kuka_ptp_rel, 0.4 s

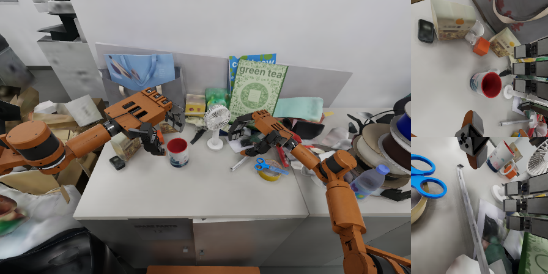R joints 125 -89 -72 -54 -84 -59 104, 606 -150 67, -32 49 -81, -94 -4 35, 66, tips -132 -48 136, -169 -123 131, -145 -151 130, -123 -178 113. L joints -156 -47 -9 114 19 -29 96, 533 146 171, -11 3 -99, 99 11 -10, 92, tips -133 47 138, -184 152 124, -160 181 123, -132 205 111. Torso joints 615. Base. Head 0 46. Camera 85 1 664, 69 0 -72, 1 -100 1

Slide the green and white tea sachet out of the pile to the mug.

R: PTP_REL {A1 0.45, A2 0.28, A3 0.27, A4 1.40, A5 0.44, A6 -0.41, A7 -0.97}
R: GRIP(65.9)
L: GRIP(92.1)
